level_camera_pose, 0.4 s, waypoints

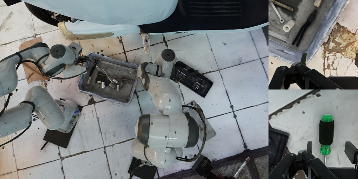R 121 1252 314, -6 100 4, -97 -7 23, 64. L -385 1203 352, -1 99 13, -98 1 -18, 89. Camera 1338, -3 99 14, 100 3 0
R530813328494600504403493523064 L404801338499599513402501482089

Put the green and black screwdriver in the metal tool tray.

R529814329495600504403494523064 L404801338499599513402502482089
